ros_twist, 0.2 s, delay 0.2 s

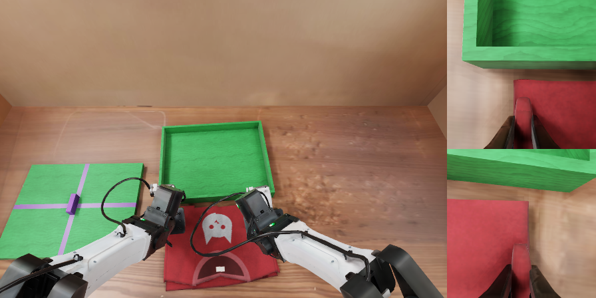R 322 -110 27, 49 -9 -87, 12 -98 17, 11. L 329 160 24, 48 4 -88, 9 -100 0, 12. Camera 62 5 783, 55 0 -83, -1 -100 0

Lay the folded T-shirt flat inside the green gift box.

right_twist: {linear: {x: -0.006, y: -0.002, z: 0.029}, angular: {x: 0.03, y: -0.21, z: -0.04}}
right_gripper: {position: 0.000}
left_twist: {linear: {x: -0.009, y: -0.003, z: 0.034}, angular: {x: 0.03, y: -0.23, z: 0.00}}
left_gripper: {position: 0.000}
